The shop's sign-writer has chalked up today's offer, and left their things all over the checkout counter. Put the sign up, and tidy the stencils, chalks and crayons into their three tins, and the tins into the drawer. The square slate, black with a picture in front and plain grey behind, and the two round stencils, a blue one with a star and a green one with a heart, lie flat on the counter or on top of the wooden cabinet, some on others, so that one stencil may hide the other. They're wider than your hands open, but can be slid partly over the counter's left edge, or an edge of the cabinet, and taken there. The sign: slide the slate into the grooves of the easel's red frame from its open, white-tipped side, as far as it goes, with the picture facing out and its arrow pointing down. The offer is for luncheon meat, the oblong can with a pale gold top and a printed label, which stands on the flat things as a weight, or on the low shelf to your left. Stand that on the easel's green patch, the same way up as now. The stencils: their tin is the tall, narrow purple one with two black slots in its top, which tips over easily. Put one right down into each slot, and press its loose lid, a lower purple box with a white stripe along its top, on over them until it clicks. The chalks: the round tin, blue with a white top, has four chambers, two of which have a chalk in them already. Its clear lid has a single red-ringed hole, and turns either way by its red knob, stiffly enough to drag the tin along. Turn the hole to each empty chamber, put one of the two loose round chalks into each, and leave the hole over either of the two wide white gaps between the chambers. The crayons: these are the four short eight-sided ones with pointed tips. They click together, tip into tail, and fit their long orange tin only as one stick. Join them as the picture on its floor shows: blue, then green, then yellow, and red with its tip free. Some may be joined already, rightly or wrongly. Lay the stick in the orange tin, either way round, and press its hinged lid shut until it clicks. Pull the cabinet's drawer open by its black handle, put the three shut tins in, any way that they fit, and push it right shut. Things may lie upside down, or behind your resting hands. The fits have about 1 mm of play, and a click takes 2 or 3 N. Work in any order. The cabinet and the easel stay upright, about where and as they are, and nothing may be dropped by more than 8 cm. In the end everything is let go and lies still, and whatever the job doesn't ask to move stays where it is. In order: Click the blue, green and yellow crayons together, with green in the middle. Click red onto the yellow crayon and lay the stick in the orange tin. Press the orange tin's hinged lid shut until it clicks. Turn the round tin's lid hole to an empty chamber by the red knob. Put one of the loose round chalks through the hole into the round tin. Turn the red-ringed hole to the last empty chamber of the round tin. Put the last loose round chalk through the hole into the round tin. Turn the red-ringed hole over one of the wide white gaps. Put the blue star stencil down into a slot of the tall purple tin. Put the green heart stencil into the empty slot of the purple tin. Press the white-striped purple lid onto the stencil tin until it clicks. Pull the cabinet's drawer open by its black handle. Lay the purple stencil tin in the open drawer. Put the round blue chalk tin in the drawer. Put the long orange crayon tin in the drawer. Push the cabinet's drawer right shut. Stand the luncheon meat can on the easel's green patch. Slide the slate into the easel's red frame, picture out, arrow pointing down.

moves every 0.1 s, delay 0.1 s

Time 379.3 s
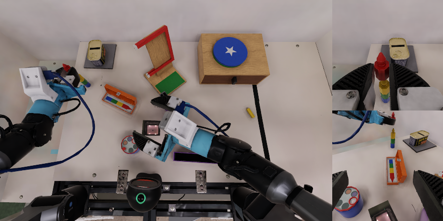C573 R484603276414533540542500591092 L417608320493537593600502507020

L499493502
L499496501
L500498500
L500498500
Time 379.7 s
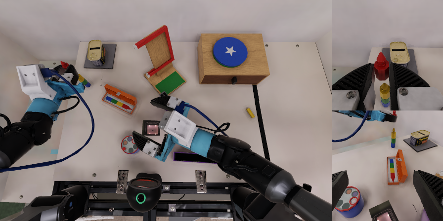C573 R484603276414533539542500591092 L417606321492535593600502508020

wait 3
L500502500
L501505500501500500490
L501505500
L501510499
L502516497
L502517497
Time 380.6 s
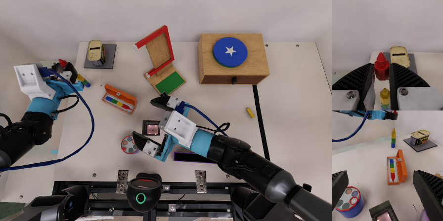C573 R484603276414533539542500591092 L417605322492532594600501509020

L502517497498501500490
L503518497
L502516497
L502513497
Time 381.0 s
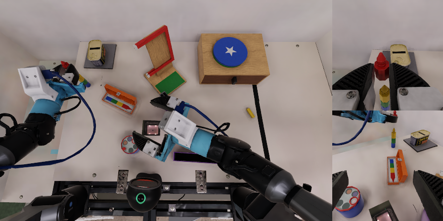C573 R484603276414533539542500591092 L417608322492531595600500509020

L502511497
L502510497
L502511497
L502511497
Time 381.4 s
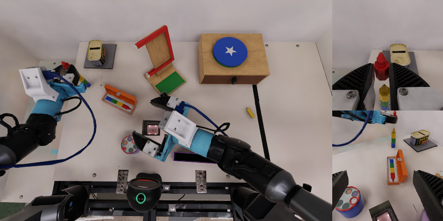C573 R484603276414533539542500591092 L417608322492531595600500509020

L502509497
L501505498
L501502500
hold
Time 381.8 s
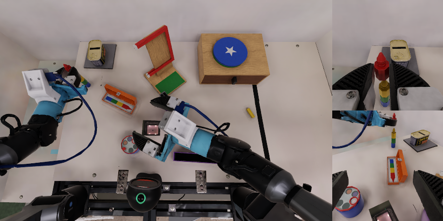C573 R484603276414533539542500591092 L417610321492533594600500509020

hold
hold
hold
L500504500
L501509500
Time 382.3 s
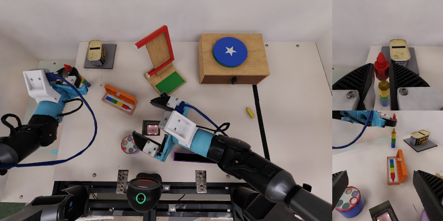C573 R484603276414533539542500591092 L417611321492534594600501508020

L501513500
L501514500
L501514500
L501513500
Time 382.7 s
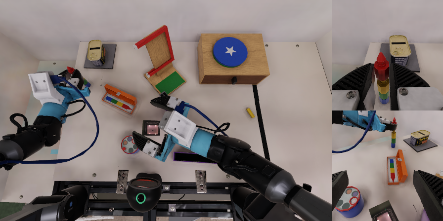C573 R484603276414533539542500591092 L417615321492534594600501508020

L500508499
L500504499
L500504498
L500504498
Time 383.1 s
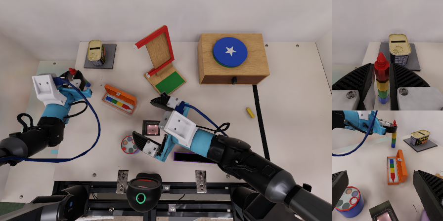C573 R484603276414533539542500591092 L418616322493532594600500508020

L500504498
L500504498
L500504499
L500503499
L499503499
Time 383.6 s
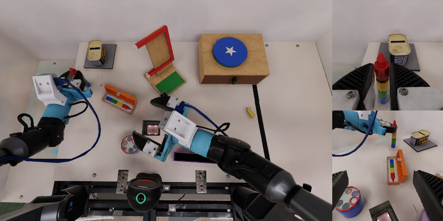C573 R484603276414533539542500591092 L418616322493532594600501508020

L499503499
L499503499
L499503499
L499503499
L499503499
L499503499
L500503499
L499502499
L500502499
L500502499
L500502499
L500502499
L500502499
L500502499
hold
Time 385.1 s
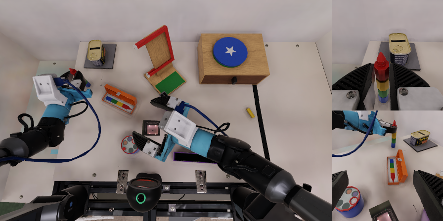C573 R484603276414533539542500591092 L418617321492534594600501508020

L500496502
L500498501
L500501500500500500490
L500504499499500500490
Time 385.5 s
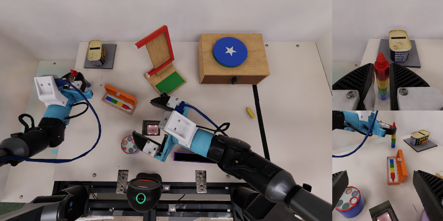C573 R484603276414533539542500591092 L418618321492534594600501508020

L500506498498500500490
L500509497497500500490
L500511496496500500490
L500514495495500500490
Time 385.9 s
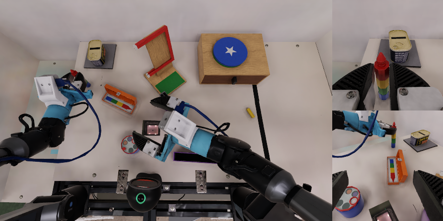C573 R484603276414533539542500591092 L418618321492534594600501508020

L500516494494500500490
L500519493493500500490
L501521492492500499490
L501521492492500499490
L501521493493500499490
L500520493493500500490
L500520493493500500490
L500513495495500500490
L500506498498500500490
L500500500500500500490
L500493502502500500490
L500486501
L500480501
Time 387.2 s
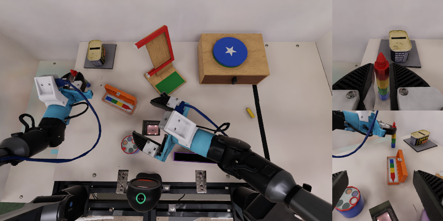C573 R484603276414533539542500591092 L418618321492534594600501508020

L500481502
L500482504503500500490
L500482505505500500490
L501482505505500500490
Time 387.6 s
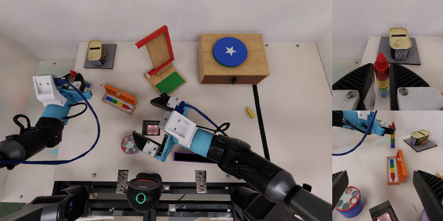C573 R484603276414533539542500591092 L417618320492538592600501508020

L501482506506500500490
L501482506506500500490
L501483506506500500490
L501485505505501500490
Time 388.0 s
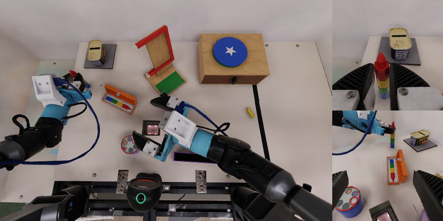C573 R484603276414533539542500591092 L417617320492537593600501508020

L501488504504501500490
L500492503503500500490
L500495502
hold
